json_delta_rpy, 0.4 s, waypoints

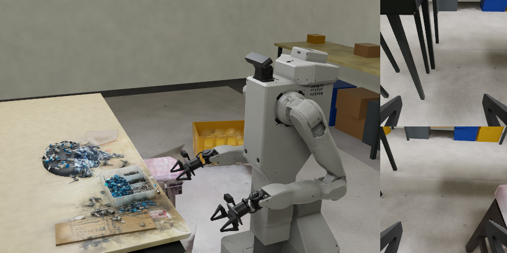R 453 -251 -144, 94 -1 -35, 0 -100 2, 89. L 444 255 -150, 93 2 -36, 1 -100 -1, 89. Base. Camera 1151 1667 877, -36 -87 -34, -93 38 0

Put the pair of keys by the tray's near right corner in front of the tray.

{"right": {"rotation": {"roll": 0.0, "pitch": 0.1, "yaw": 0.0}}, "left": {"position": {"x": -0.2, "y": 0.0, "z": -0.2}}, "base": {"forward": 19.5, "left": 0.0, "turn_left": 0.0}}
